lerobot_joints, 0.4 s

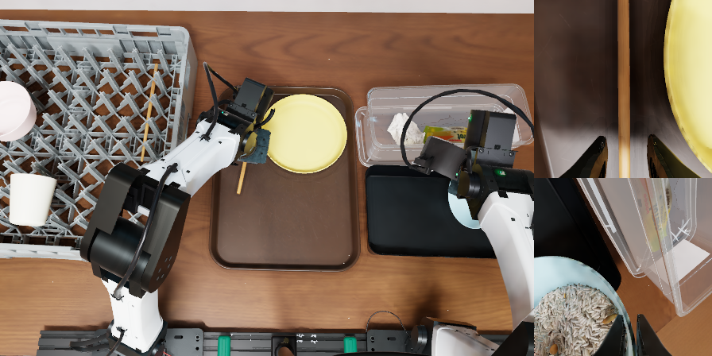R joints -6 78 52 -33 21 -79, 318 -351 134, 42 -42 -81, 78 -28 55, 6. L joints -26 114 75 -32 -3 -15, 398 75 34, 32 -7 -94, -18 -98 1, 23. Camera 26 34 896, 33 0 -94, 1 -100 0
{"right_j1.pos": -5.6, "right_j2.pos": 78.5, "right_j3.pos": 51.5, "right_j4.pos": -33.3, "right_j5.pos": 21.5, "right_j6.pos": -78.9, "right_grip.pos": 7, "left_j1.pos": -26.1, "left_j2.pos": 114.4, "left_j3.pos": 74.6, "left_j4.pos": -32.5, "left_j5.pos": -3.3, "left_j6.pos": -14.9, "left_grip.pos": 26}

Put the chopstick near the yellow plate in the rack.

{"right_j1.pos": 8.5, "right_j2.pos": 78.4, "right_j3.pos": 43.7, "right_j4.pos": -27.0, "right_j5.pos": 50.0, "right_j6.pos": -73.1, "right_grip.pos": 0, "left_j1.pos": -26.0, "left_j2.pos": 116.5, "left_j3.pos": 74.3, "left_j4.pos": -32.3, "left_j5.pos": -3.3, "left_j6.pos": -14.8, "left_grip.pos": 25}
